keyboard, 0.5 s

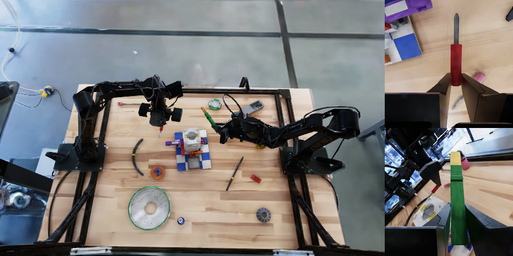R 104 892 425, -85 31 42, 52 57 64, 16. L -131 956 481, 1 99 -12, -98 3 18, 12. Camera 1024, 1 91 42, 100 -1 0

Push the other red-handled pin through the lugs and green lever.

R> d7 f7 s1 i3 q5 l3 x16 L> d15 r14 w17 q1 l3 x12
